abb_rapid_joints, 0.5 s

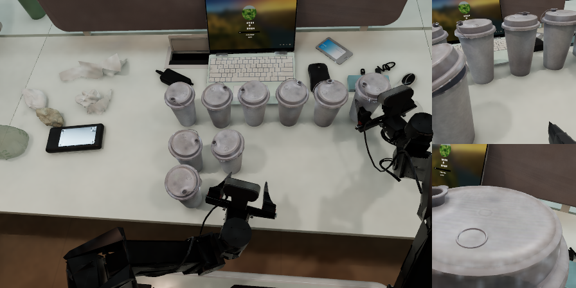R joints -11 125 64 55 -37 -3, 558 -312 107, 90 43 -11, 43 -90 -1, 74. L joints -64 95 34 46 -51 -9, 291 18 131, 96 -20 -18, -21 -98 -5, 87. Camera -14 -17 930, 45 14 -88, 8 -99 -11
T_ROB_R: MoveAbsJ [-10.5,125.0,64.1,55.1,-37.2,-2.8], vmax, fine, tool0;
T_ROB_R: g_MoveTo 73.7;
T_ROB_L: MoveAbsJ [-64.4,95.5,34.1,46.4,-51.2,-8.7], vmax, fine, tool0;
T_ROB_L: g_MoveTo 87.2;

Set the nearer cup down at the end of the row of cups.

T_ROB_R: MoveAbsJ [-10.7,127.3,63.7,58.6,-36.9,-2.2], vmax, fine, tool0;
T_ROB_R: g_MoveTo 87.3;
T_ROB_L: MoveAbsJ [-64.5,111.0,43.8,40.1,-72.8,-24.9], vmax, fine, tool0;
T_ROB_L: g_MoveTo 87.8;
